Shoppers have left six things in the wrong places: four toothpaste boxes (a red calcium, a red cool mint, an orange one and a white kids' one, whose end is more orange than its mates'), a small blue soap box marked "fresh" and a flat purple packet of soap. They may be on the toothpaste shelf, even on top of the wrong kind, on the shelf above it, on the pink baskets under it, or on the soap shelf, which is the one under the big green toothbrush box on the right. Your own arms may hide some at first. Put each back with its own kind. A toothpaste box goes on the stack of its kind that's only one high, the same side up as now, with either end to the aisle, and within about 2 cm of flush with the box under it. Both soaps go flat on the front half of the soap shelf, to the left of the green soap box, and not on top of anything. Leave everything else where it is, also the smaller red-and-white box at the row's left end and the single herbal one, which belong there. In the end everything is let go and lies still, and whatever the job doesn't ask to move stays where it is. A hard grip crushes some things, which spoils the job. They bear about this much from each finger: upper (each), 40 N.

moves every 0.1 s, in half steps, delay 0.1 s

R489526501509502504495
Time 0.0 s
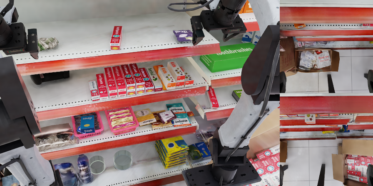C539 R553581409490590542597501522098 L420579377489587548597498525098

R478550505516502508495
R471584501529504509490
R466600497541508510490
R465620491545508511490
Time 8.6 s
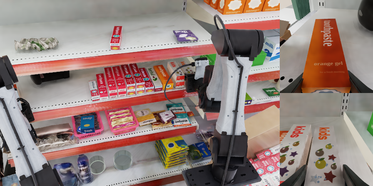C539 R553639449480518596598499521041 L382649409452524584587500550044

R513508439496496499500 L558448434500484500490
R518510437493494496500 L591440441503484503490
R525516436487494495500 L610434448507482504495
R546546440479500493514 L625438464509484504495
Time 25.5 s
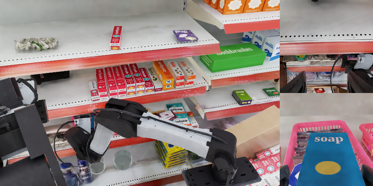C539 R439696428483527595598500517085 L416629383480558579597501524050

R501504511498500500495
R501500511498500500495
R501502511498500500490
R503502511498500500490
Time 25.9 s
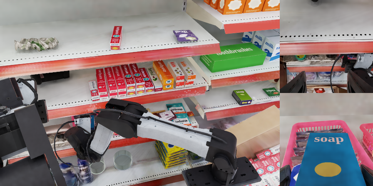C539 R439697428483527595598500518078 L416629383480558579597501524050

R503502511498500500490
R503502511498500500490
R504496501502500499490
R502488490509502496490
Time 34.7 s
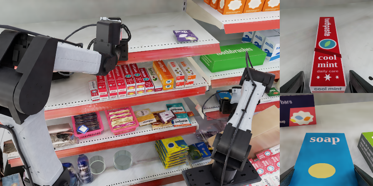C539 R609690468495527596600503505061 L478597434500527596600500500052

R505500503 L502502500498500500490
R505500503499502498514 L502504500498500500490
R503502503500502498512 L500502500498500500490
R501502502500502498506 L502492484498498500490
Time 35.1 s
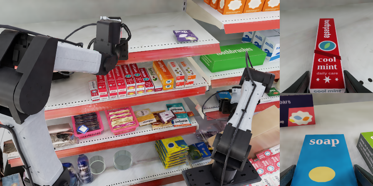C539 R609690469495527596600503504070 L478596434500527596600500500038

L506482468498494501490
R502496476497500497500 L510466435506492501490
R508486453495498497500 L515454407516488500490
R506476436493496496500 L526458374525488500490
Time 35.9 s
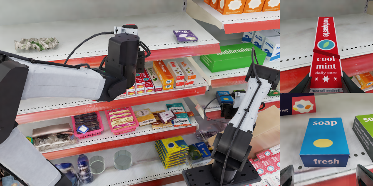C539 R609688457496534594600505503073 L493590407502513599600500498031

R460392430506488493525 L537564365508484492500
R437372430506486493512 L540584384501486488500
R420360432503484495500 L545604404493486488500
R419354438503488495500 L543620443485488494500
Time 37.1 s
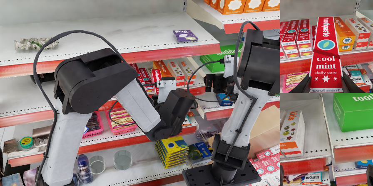C539 R573628429487539591599503513098 L518630406490522597599499510031

R440354485507514496500 L480534588496480493500
R440344501512514495500 L477530564495484497500
R436346506511514497500 L479526557495488497500
R440376516509510498500 L478518554497492497500
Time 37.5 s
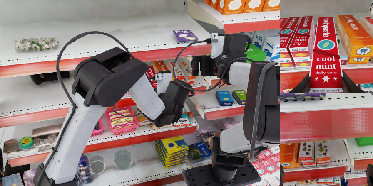C539 R557608426486542590599501515098 L515636421481525595598499520031

R449402522509508498500 L478510554500494498500
R470446536506506500500 L485504535
R483482549502502500500 L492502515
R497498534
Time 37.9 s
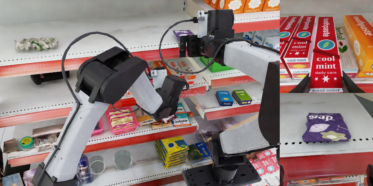C539 R547594431486540591599500515098 L512639429478526594597498523031

R500490516 L500496500
R501476504508502500500
R501474502510502501500 L498496500
R501474502508502500500
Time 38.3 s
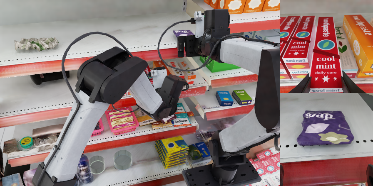C539 R546597434486541590599500515098 L512639429479526594597498522031

R502478500506502501500
R500480500
R500486498
R500490498
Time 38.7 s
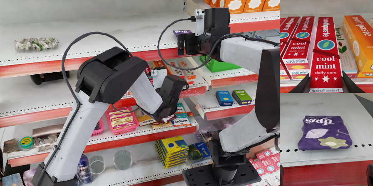C539 R546595435487540591599500514098 L512639429479525594597498522031

R500492498
R500494498
R500496498
hold
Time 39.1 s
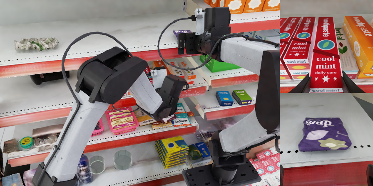C539 R546594435487539591599500514098 L512638429478525594597498523031

hold
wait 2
R501506521500494498500 L500504516500500502500
R502510540500490498500 L498506531501502504500
R499516551499490498500 L494508540
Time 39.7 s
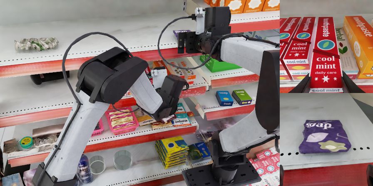C539 R546593436487537592599500514098 L512639430478525594597499523031

R499526551495492497500 L490508541501502502500
R492520547497494497500 L493506537
R489514545 L500506531
R488514540 L502506525499504498500
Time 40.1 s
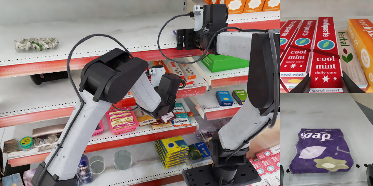C539 R546594444485538592599500516098 L510640436476523594597500525031

R488516538 L500506523
R489524534 L502504517
R488530530 L503504511
R491530518 L504504507
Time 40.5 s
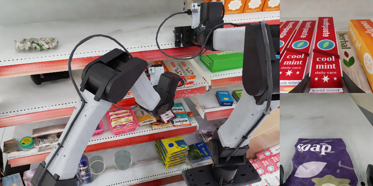C539 R545594450485537592599500516098 L509641438476523594597499525031

R496524509 L504502507
R497516505498498500495 L504502507499504498514
R497516505498498500495 L504502507499504498508
R497518505496498499490 L503504505
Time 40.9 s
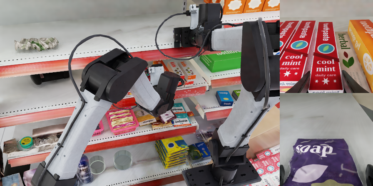C539 R545596451485537592599500517095 L510640438476523594597499525038

R497520505496498499490 L501508502
R497516503496498499490 L507508479498500500500
R498510501498498500490 L513506458500498500500
R498506500498498500490 L510504445
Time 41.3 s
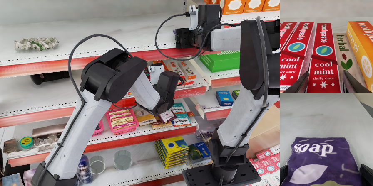C539 R545597452485538591599500517080 L510640439477523595597498524039

R498506500498498500490 L509504434500494500500
R503492488498496500490 L508490421502494499500
R506478475498494501490 L507474409503492497500
R515466440501490502490 L511462410503496497500
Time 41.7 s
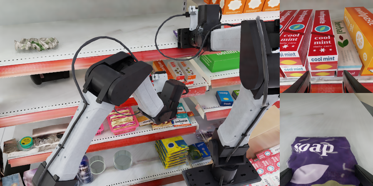C539 R544597451484539591598500517066 L513645430477525594597501523039

R523456411510484502490 L514452421505498495500
R538458382517482504490 L503456449505496495500
R546474361517478504490 L491468469505494497500
R549514364512478503495 L485474486505494497500
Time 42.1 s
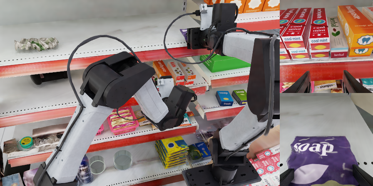C539 R551591438480534592598501521062 L517642420479525594598501522039

R546542376510476501495 L485474494505496497500
R545586398504480499495 L487474495505496497500
R545614414499482498505 L490474491
R544638441495488497500 L490476491
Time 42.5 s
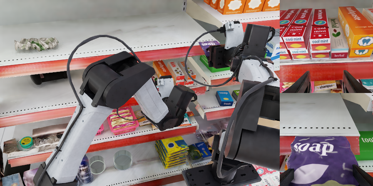C539 R565598419478530593597500523063 L517641420479525594598500522039

R543646461493492496500 L490476491
R538660479488494497500 L490476491
R536672487484496500500 L490476491
R531670491483498502500 L492478492
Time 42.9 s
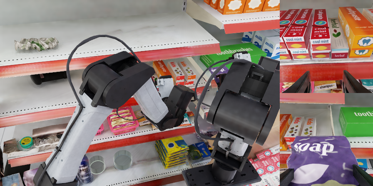C539 R576621415480533592598497522063 L516641420479525595598500522039

R526666494483500504500 L493482494
R529660501482504506500 L495492495
R535656507480510505500 L497500497
R534654527482514508500
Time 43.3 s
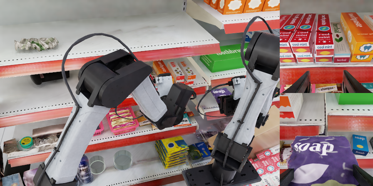C539 R582652418482542589598500520063 L515638419477523595597499523039

R539644551484518506500
R536630579489522510500
R527616596493526511500
R522584607504528509500
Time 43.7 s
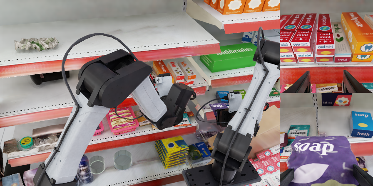C539 R588675431488545588599501513063 L515638419477523595597499524039

R516566605508528508500
R507546584508522508500
R504532567506516508500
R503522554503510505500
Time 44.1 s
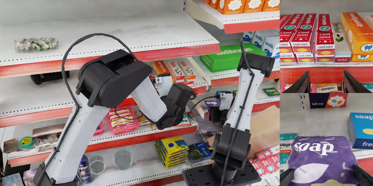C539 R588684446493540591600501507063 L515638419477523595597499524039

R500518549503504503500
R501514529
R500514508
R501512496495504505500
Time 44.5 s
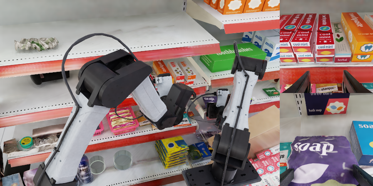C539 R588686454494537593600500506063 L515638419477523595597499524039

R501510496495504503500
R501508496495504503500
R501506496
R501504496
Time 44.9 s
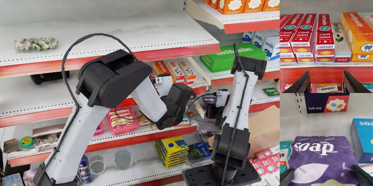C539 R588687454494538592600501506063 L515638419477523595597499524039

hold
hold
hold
hold
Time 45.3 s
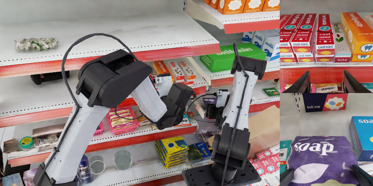C539 R588687454495539592600502504063 L515638419477523595597499524039

hold
R499504510501504502500
R501510521501508504500
R501514529503510505500
R502516532503510505500
R503514530503506503500
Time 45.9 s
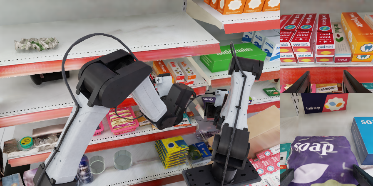C539 R587688457497538592600504502063 L515638419477523595597499524039

R503510530
R505506528
R503506528
R504506524
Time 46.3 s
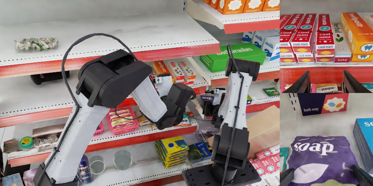C539 R587690461498537593600505500063 L515638419477523595597499524039

R503508521
R503508513
R502506509
R503504505
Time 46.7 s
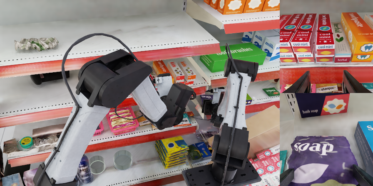C539 R587690464498537593600505500063 L515638419477523595597499524039

R503504505
R503504505500500500520
R503504505500500500520
R503504503500500500511
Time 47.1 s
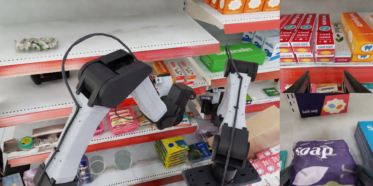C539 R587690464498537593600505500076 L515638419477523595597499524039

R500508498
R505506481
R511502466500498500500
R507500454
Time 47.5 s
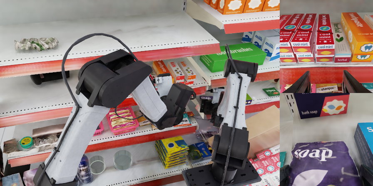C539 R587690464498536593600505500082 L515638419477523595597499524039

R505502448
R499502448497496497500
R494498451499492496500
R497492439493492496500
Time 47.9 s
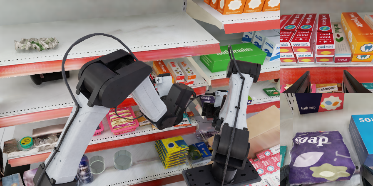C539 R588690458499537593600505499082 L515638419477523595597499524039

R502488426484492498500
R501466432484496498500
R502430459493500496500
R503428488
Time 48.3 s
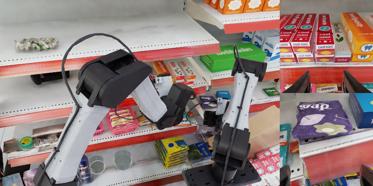C539 R587693445497548588600507499082 L515638419477523595597499524039

R504448499503500495500
R504472499
R505476497
R506474501503500495500
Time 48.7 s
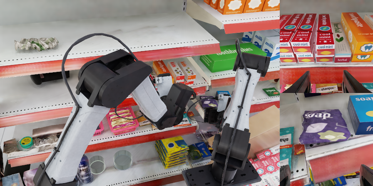C539 R587688444497548588600507499082 L515638419477523595597499524039

R506472501503500495500
R505476503
R504486501
R502496499
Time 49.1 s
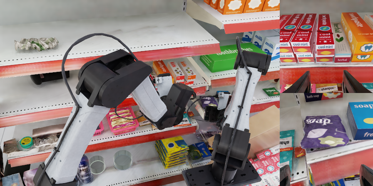C539 R587685444498547588600505500082 L515638419477523595597499524039

hold
hold
hold
hold
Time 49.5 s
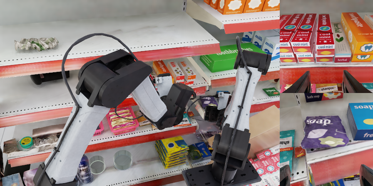C539 R587685444498547588600505500082 L515638419477523595597499524039

hold
hold
hold
hold
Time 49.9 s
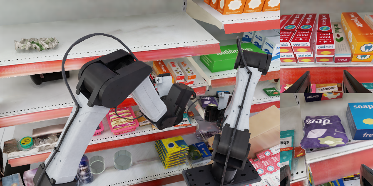C539 R587685444498547588600505500082 L515638419477523595597499524039

hold
hold
hold
hold
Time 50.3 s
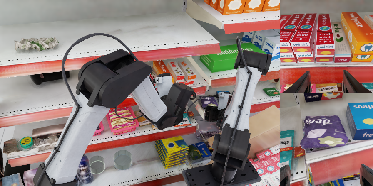C539 R587685444498547588600505500082 L515638419477523595597499524039

hold
hold
hold
hold
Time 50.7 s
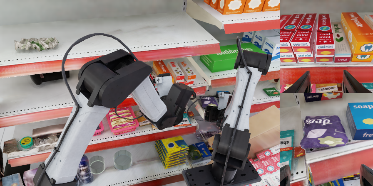C539 R587685444498547588600505500082 L515638419477523595597499524039

done
